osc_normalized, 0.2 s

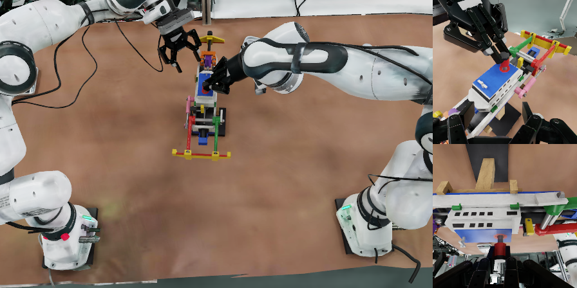R 369 17 329, 6 71 -70, -100 9 0, 20. L 457 77 318, -60 -41 -69, -57 82 1, 75. Camera -271 20 1221, 43 -2 -90, -4 -100 0

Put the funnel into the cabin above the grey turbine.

[0.000, 0.000, -0.027, 0.000, 0.000, 0.000, 0.99, 0.000, 0.000, 0.000, 0.000, 0.000, 0.000, -0.72]
